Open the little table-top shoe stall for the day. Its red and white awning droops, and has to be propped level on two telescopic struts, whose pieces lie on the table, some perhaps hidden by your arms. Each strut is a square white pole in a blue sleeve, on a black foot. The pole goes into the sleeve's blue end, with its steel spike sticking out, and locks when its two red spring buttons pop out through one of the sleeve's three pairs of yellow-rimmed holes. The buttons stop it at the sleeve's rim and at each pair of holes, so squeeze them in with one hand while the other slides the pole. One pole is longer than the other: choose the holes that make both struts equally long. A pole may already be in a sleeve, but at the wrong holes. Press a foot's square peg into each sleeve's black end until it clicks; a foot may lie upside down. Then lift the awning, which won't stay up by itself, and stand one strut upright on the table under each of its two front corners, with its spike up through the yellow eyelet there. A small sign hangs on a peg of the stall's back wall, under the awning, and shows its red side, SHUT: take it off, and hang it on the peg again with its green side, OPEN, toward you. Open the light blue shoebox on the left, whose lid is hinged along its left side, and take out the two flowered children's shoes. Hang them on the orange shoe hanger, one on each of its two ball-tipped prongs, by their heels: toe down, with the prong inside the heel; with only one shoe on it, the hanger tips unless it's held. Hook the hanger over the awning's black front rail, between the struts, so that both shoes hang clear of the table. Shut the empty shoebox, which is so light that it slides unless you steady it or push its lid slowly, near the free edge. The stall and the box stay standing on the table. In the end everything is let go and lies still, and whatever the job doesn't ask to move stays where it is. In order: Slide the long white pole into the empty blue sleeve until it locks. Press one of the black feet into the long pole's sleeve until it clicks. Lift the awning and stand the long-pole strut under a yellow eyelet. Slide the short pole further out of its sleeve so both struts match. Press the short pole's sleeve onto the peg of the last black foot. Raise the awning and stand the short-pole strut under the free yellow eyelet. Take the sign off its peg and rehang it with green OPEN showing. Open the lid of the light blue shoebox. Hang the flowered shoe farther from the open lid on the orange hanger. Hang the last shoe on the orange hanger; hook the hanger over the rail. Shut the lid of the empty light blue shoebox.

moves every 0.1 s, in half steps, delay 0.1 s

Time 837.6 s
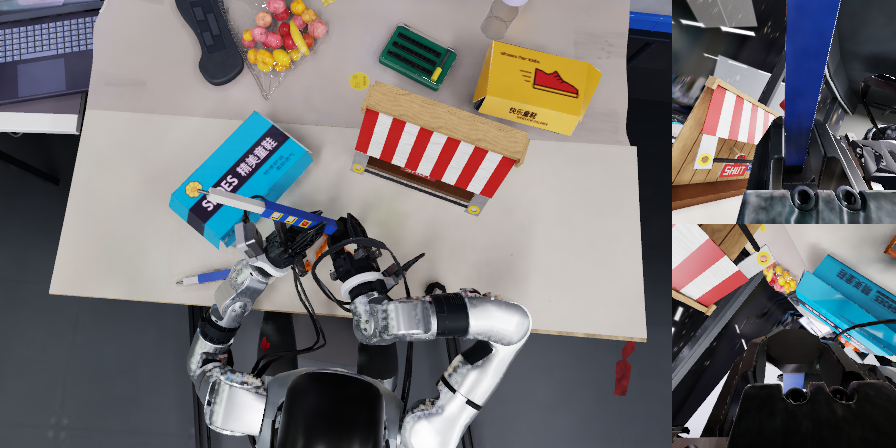C578 R502683289471536588440565453042e558659250 L496669287570447548526457413017e442714230

R488482500506498506490 L514520496494506506490
R489484499506498506490 L513518498494504506490
R494490499503498504490 L508514498495504504490
R496494500 L505508498496502503490
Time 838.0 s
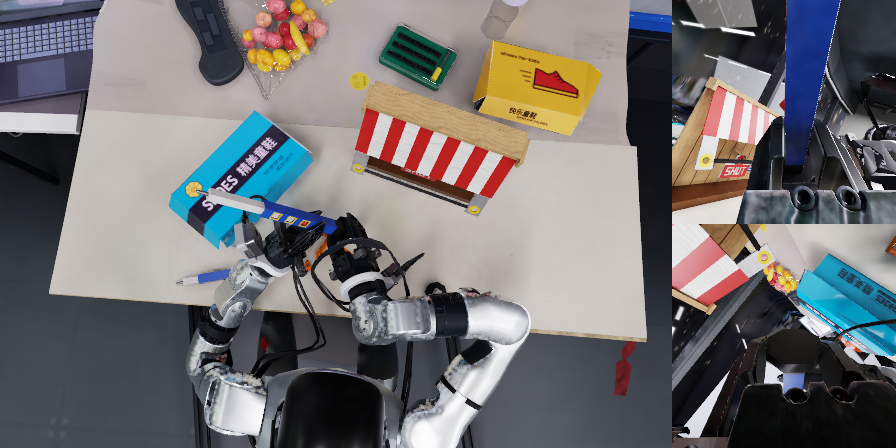C578 R502682289471536589440565454042e558659251 L496669287570447548527458413017e442714230

R497494498 L505508498
R498498499500498500490 L503504499497502501490
R500502500 L497498501499500497490
R500502500498500499490 L497498501
R503502499
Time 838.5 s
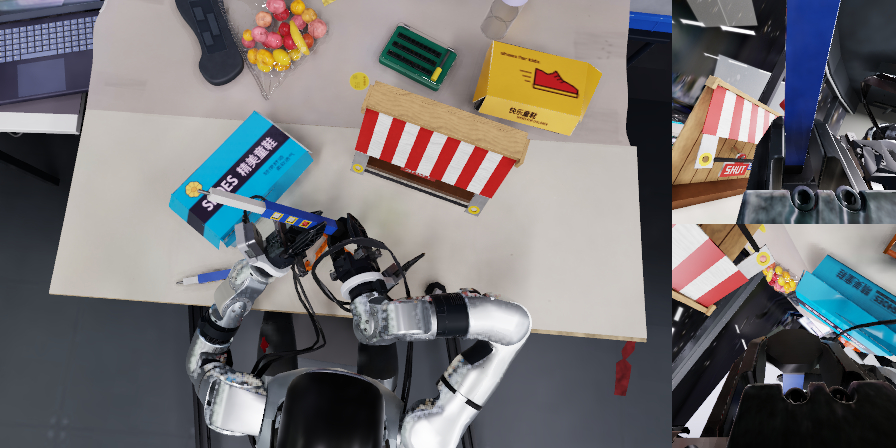C578 R502683289471537588440565453042e558659250 L496669287570447548527457414017e442714230

R505504498
R504504497
R503504499
L497498501
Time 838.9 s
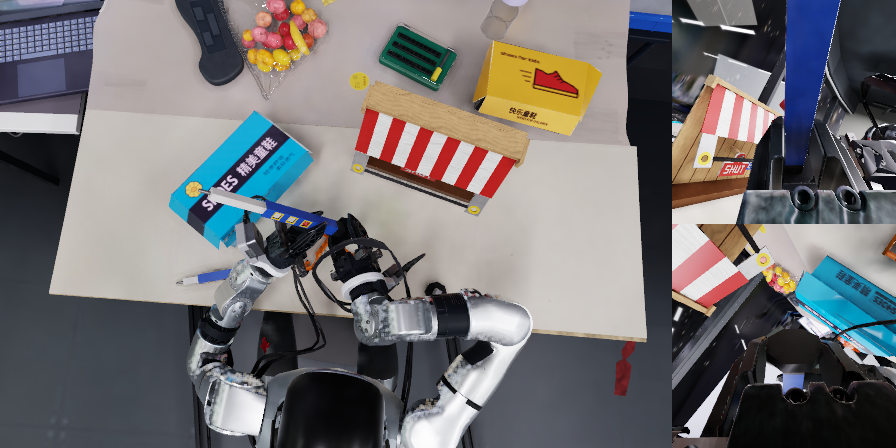C578 R502683288471537588440565453042e559659250 L496669287570447547526457413017e442714230

L497498501
hold
hold
hold
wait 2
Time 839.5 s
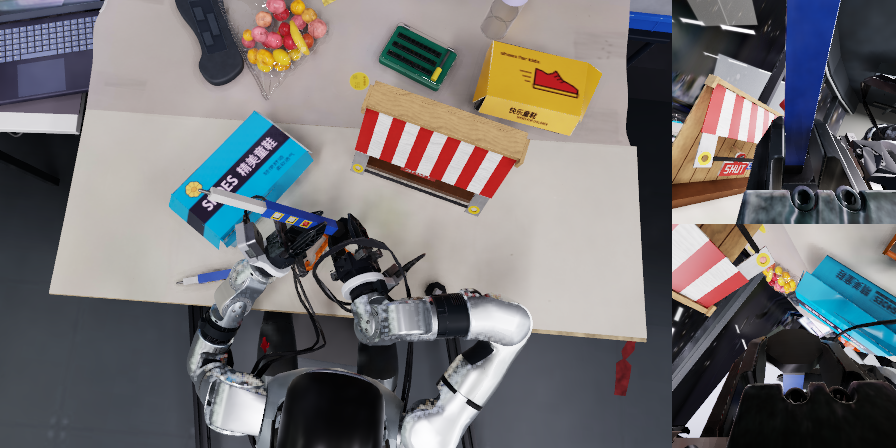C578 R502683288471537588440565453042e559659250 L496669287571447548526457414017e442714230

hold
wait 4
R496496500
R490492501
R490492501500500500515
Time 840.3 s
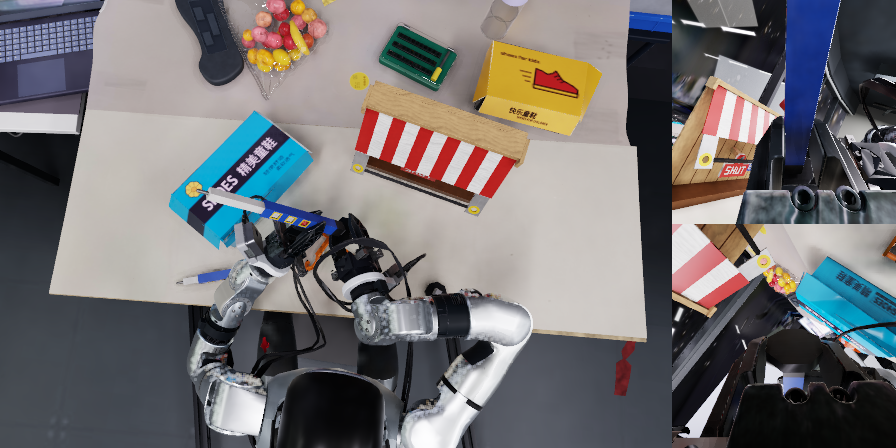C578 R502683289471537588440565453042e559659250 L496669287570447548527457414017e442714230

R491494500499500502515
R496496500500500500512
R499494502
R503490486
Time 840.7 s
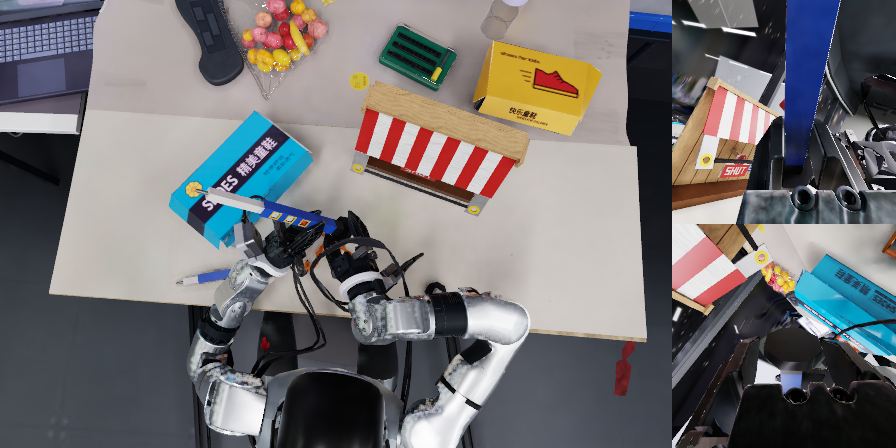C578 R501683289471537588441565453056e558658250 L496669287570447548527457414017e442714230

R509484473
R524490465495498504489
R535496467491496508489
R548516488480494514493
